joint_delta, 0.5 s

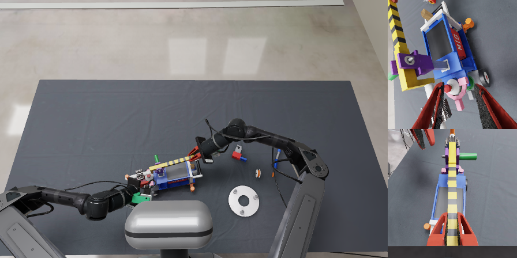R joints 37 145 -78 26 -55 133, 427 -43 231, -18 68 -71, 97 26 1, 14. L joints -28 127 -23 49 68 -2, 316 127 209, 42 -52 -75, -82 14 -56, 34. Camera 65 -30 1208, 45 -3 -89, -3 -100 2

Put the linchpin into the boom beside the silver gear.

R496497501498503501486 L545571507713513542501
